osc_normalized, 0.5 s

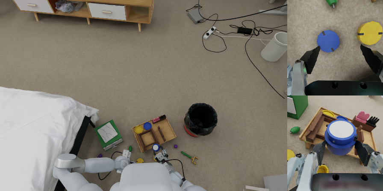R 348 -99 190, 81 32 -49, 50 -82 28, 60. L 273 133 71, 18 -7 -98, -25 -97 3, 84. Camera 46 -5 1562, 50 0 -87, -3 -100 -1

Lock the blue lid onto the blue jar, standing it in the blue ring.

[0.000, 0.000, 0.000, 0.000, 0.000, 0.000, 0.63, -0.014, 0.125, 0.016, 0.005, -0.064, -0.270, -0.69]
